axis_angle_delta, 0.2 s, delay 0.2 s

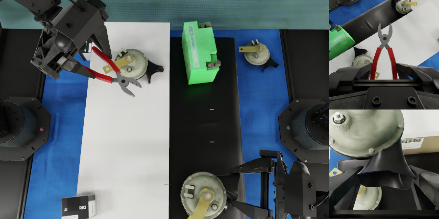R -168 -134 272, 11 88 -46, 99 -11 1, 48. L 65 130 346, -27 -42 -87, -84 54 -1, 49. Camera -166 -4 811, 28 0 -96, 1 -100 0

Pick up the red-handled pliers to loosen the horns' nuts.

right position: 0.0 0.0 0.0; gripper: 0.4
left position: 0.2 1.3 0.3; rotation: 0.11 0.79 -0.61 1.3; gripper: 4.4
